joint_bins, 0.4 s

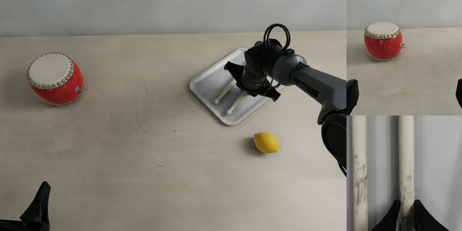R joints 8 132 -96 -16 47 65, 491 -215 25, 28 -14 -95, -63 -77 -8, 14. L joints -5 1 1 1 20 -3, 174 287 177, 96 -8 -28, -7 -100 3, 100. Camera 81 7 620, 47 0 -88, 0 -100 0

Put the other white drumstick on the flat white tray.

129 128 129 128 128 129 0 128 128 128 128 128 128 255
